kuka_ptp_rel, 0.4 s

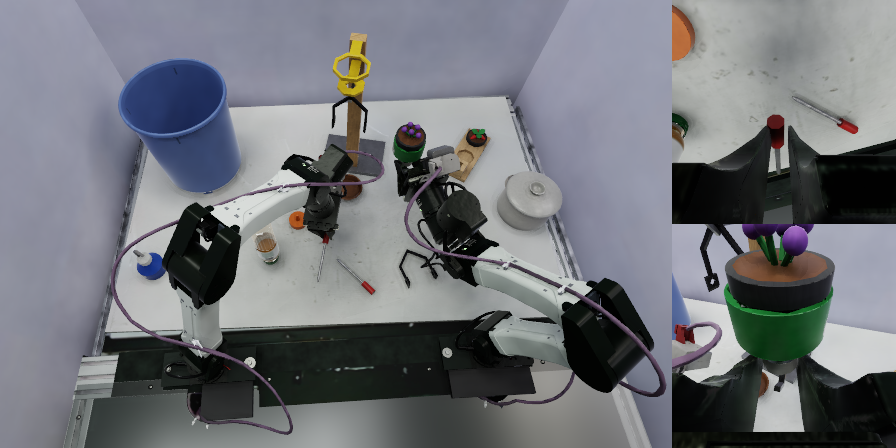R joints 33 67 29 46 16 -2, 351 -136 266, 95 29 13, 29 -96 0, 31. L joints -42 109 86 -52 2 -27, 279 36 89, 17 -18 -97, -26 -96 13, 13. Camera -158 35 957, 47 -2 -88, -5 -100 0

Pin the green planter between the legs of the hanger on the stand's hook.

R: GRIP(0.0)
L: PTP_REL {A1 4.74, A2 -5.17, A3 0.70, A4 2.68, A5 1.39, A6 -10.26}
L: GRIP(0.0)
